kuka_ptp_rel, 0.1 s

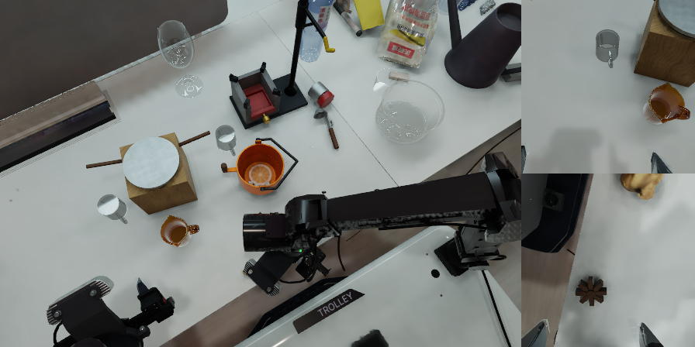R joints 61 113 88 -62 3 -48, 184 15 59, 1 1 -100, 94 33 1, 50. L joints 3 37 47 -47 2 0, 236 319 208, 77 3 -63, 4 -100 0, 77. Camera 117 126 771, 32 -18 -93, -48 -87 1

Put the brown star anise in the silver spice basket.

R: PTP_REL {A1 -0.01, A2 -0.03, A3 -0.09, A4 0.12, A5 0.00, A6 0.00}
R: GRIP(50.4)
L: GRIP(77.6)
